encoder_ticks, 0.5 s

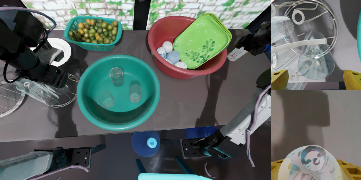R joints -34 138 127 -47 3 4, 492 -647 105, 42 -33 -84, -62 -79 0, 54. L joints -6 87 83 -79 -12 11, 286 315 195, 16 20 -97, -26 -94 -24, 68. Camera 65 29 570, 39 -7 -92, -7 -100 4
1664,3618,3491,1518,2080,2089,54,1979,3034,2996,1148,1909,2174,68

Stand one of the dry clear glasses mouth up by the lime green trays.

1665,3615,3467,1541,2080,2090,41,1979,3017,2938,1194,1900,2181,67
